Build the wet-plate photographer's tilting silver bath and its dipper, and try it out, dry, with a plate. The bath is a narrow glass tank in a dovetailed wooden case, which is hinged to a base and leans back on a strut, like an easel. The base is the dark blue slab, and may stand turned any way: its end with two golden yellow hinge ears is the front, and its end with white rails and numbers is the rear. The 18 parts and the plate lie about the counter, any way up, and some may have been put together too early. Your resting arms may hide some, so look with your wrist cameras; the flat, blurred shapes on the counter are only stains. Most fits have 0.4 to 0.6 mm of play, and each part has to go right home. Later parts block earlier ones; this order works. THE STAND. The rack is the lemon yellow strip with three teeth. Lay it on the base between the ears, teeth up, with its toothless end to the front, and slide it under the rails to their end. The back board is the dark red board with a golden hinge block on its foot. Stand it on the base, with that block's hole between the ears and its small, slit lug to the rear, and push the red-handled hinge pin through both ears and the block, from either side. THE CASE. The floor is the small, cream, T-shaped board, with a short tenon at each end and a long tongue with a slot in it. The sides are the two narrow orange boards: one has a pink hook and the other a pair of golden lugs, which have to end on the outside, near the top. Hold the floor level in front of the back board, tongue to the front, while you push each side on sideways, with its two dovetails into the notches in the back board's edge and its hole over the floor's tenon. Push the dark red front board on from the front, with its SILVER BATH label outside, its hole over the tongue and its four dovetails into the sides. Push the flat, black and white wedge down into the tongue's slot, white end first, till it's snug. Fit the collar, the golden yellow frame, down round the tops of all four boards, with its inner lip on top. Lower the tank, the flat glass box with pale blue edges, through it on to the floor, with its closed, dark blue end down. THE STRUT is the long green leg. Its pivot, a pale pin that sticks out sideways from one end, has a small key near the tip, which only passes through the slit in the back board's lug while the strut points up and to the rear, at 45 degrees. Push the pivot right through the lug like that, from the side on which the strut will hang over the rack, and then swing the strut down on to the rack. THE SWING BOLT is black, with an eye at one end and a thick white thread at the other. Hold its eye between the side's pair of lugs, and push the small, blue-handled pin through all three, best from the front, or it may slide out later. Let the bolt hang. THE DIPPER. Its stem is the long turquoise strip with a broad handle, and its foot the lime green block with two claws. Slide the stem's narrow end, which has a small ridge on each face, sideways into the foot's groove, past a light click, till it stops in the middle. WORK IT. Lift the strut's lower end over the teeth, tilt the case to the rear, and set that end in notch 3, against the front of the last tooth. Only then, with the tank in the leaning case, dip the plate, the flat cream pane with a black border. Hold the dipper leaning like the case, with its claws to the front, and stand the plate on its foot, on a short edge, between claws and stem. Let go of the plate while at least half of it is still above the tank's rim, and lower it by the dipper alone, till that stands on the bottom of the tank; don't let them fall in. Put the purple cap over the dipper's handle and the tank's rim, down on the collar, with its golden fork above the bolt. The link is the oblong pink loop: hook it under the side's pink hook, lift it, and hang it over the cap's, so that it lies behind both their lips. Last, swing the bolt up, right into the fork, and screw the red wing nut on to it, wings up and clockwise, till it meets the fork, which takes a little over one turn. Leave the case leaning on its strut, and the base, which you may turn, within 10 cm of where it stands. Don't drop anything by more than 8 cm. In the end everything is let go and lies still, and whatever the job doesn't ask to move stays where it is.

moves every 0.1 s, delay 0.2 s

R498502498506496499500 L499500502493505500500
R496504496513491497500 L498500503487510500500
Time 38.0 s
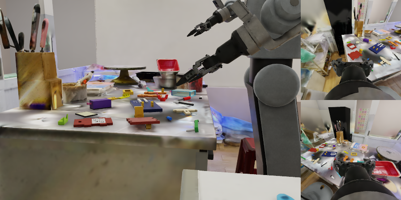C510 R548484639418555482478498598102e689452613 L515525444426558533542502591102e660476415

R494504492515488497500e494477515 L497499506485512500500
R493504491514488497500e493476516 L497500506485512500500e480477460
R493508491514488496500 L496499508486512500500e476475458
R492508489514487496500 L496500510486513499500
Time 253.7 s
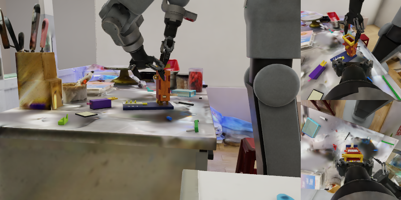C510 R507521539478597491510493401093e553396613 L499531517536571560586499450099e521427415

R502501499
R503501498
R504501498
R504502498e498504501
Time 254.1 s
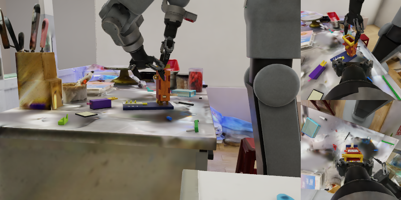C510 R507521539478597491510493401093e553396613 L499531517536571560586499450099e521427415

R504501498e498505502
R504501498
R503500498
R503501499501500501490
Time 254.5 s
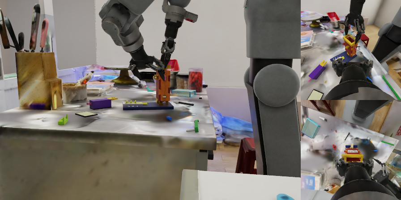C510 R508521539478597492510493401093e552397613 L499531517536571560586499450099e521427415

R502502499
R503503499501499502490
R502503499501500503490
R504503499502500503490
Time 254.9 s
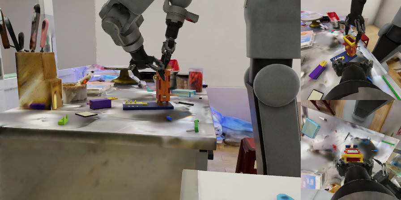C510 R507521539476597492509494401093e552397613 L499531517536571560586499450099e521427415

R504503500502499503490
R504504500502499502490
R503504500502499502490
R503503499501499503490e497506500
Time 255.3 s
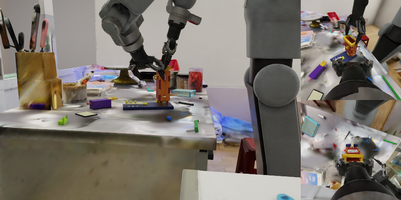C510 R508522539471596495509497400093e551397612 L499531517536571560586499450099e521427415

R503503500501500503490e497507501
R504504499501500502490
R503503499501499502490
R503502499
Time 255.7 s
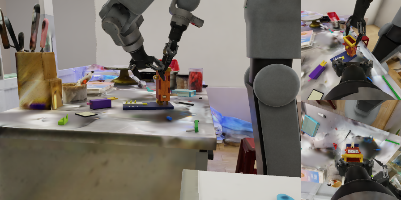C510 R508523539467594496510500400093e550398611 L499531517536571560586499450099e521427415

R502503500
R501503501
R501503501
R500503500e498508503
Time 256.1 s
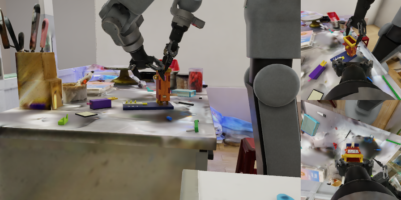C510 R508524539466594497510500401093e549399611 L499531517536571560586499450099e521427415

R500503500e497509504
R500503500
R500503500
hold
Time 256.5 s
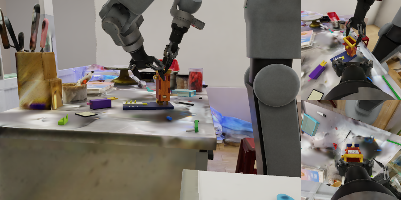C510 R508525539466594497510500401093e549401612 L499531517536571560586499450099e521427415

hold
hold
hold
R500500500500500500514 L494486500500492499460
R500500500500500500509 L489471501501485498460
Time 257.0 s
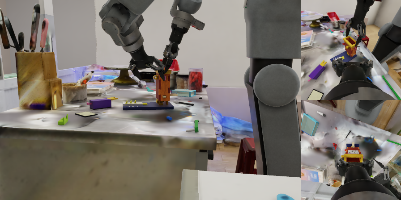C510 R508525539466594497510500401093e549401612 L499531517536571560586499450099e522426414

R500500500500500500507 L489464500501486499460
L491465501501489499460
L492468502501491499461
R501495500 L491468501501492498473
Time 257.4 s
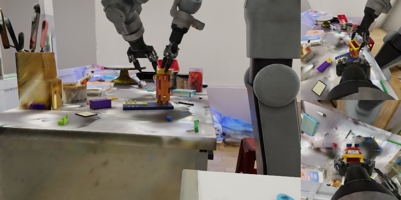C510 R508525539466594497510500401100e549401612 L493517517524570567595497469039e528422407

R503491500 L490466501502492498488
R503488500 L488468501502492499500
R506480501 L487463502502490499500
R508471501e515489511 L484455504502488498500
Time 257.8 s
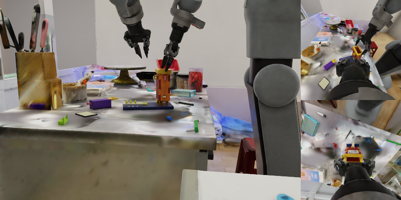C510 R509522539467594497510500401100e551399614 L488504518517568571598494482020e532418402

R507473502498503500500e515492514 L484457507503487498500
R508481503496506499500 L486465509503488498500
R507487504497506499500 L490473508503491498500
R509490507495509499500 L489478516504489498500
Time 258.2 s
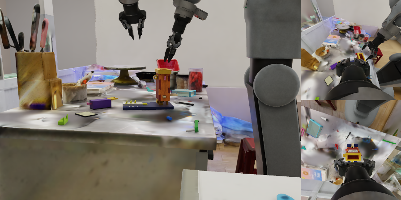C510 R512514540468595496505497400100e556397618 L482489520507565576600492498020e535416400

R512492511493514498500 L487484522504485496500
R515495515492516496460 L496493515502492497500
R515496516492516496460 L502499505
R516498519492516496460 L502501500
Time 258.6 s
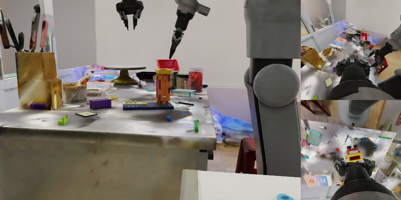C510 R516511544470595493487489402092e563398625 L478482527497561579598488513020e536416399

R518501521492516496460
R519504523492516496463
R520505523492516496476 Le501493502
R521506524493516495490 Le501491502
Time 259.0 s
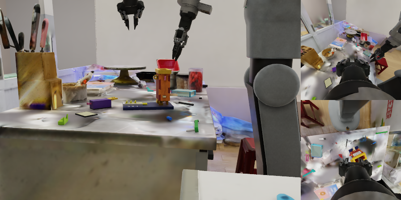C510 R524512554473596488460478411030e576404638 L478482527497561579598488513020e536415399

R522507525493516495500
R521509526493516495500e545526526
R522511526492517494500
R523513526493517494500
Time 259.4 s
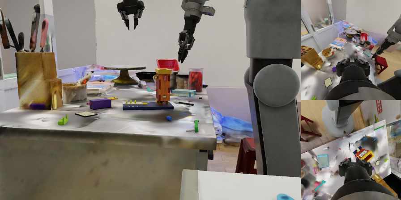C510 R530515563476596485442473423025e590411647 L478482527497561579598488513020e536414400

R523514526493517494500
R522515525493516494500
R520515526493516494500 Le501492502
R520515526494517494500 Le501492503
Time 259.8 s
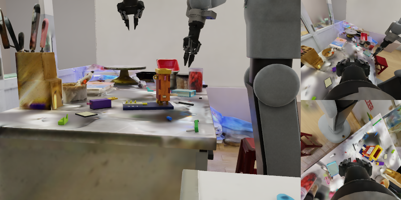C510 R541522575481596479421472445025e613424653 L478482527497561579598488513020e536413400

R518516526494517494500
R517517524494517493500
R516518524494517493500
R516519522494517493500
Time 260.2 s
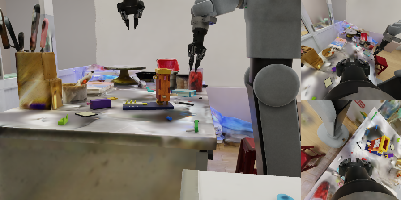C510 R547527584484596476410476465025e629434654 L478482527497561579598488513020e536412400

R516519521494517492500
R515519519495517492500
R513519517496516493500
R509512510497510495500 Le501494502
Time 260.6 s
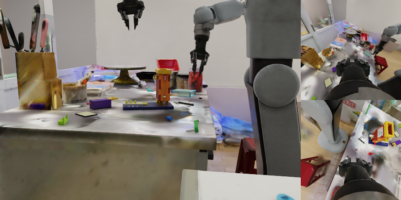C510 R553535593487595472402484489025e640441651 L478482527497561579598488513020e536411401

R506510508497509495500 Le501493502
R506511507497510495500
R506512508498510496500
R505508505498506497500
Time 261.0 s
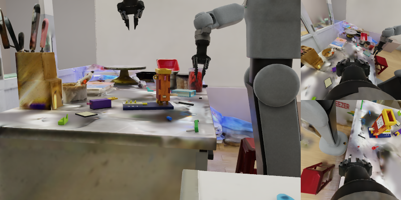C510 R557541597490595469401492507025e644443650 L478482527497561579598488513020e536410401

R504507502498505497500
R503507502498506497500
R503506502499505497500
R502505502499504498500
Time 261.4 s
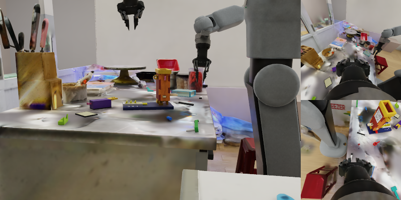C510 R558543598491594467401496514025e645443650 L478482527497561579598488513020e536410401

R502504501499504498500
R502505502499504498500
R502505502499504498500
R502503501499503498500
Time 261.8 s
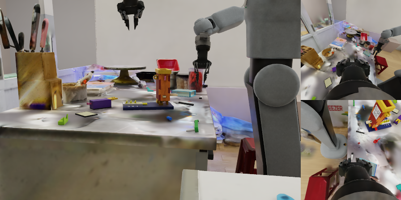C510 R559545599492594467402498520025e644443650 L478482527497561579598488513020e536410401

hold
Le501495502
Le501495502
hold
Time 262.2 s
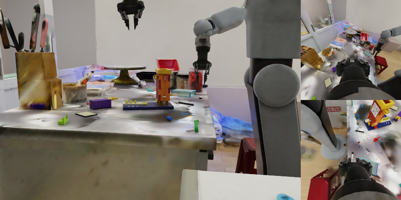C510 R559546599492594466403500523025e644443650 L478482527497561579598488513020e536410401

hold
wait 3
R500510498
R500519496
R503515497
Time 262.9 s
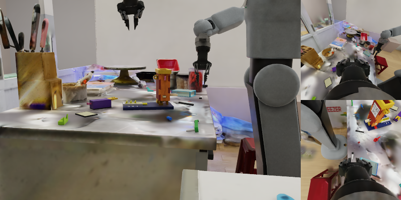C510 R559547599492594466403500523025e643442650 L478482527497561579598488513020e536409402

R503512497
R501512497
R502513497
R502508498
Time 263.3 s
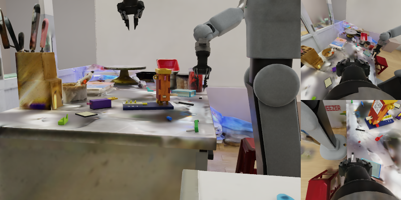C510 R559553597492594466403500523025e638439652 L478482527497561579598488513020e536409402

R501506499
R500506498
R500506498
R501505498
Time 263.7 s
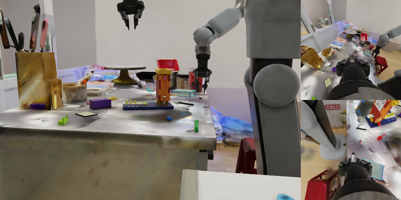C510 R559556597492594466403500523025e634437653 L478482527497561579598488513020e536409402

R500504499
R500504499
R500505499
R500505498
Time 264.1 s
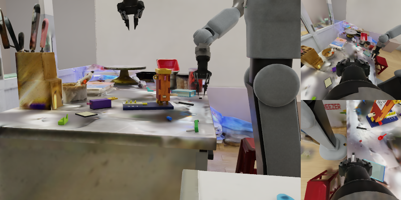C510 R559558596492594466403500523025e630436654 L478482527497561579598488513020e536409402

R501503499500500500475
R501501500500500500475
R500500500500500500485
R500500500500500500491
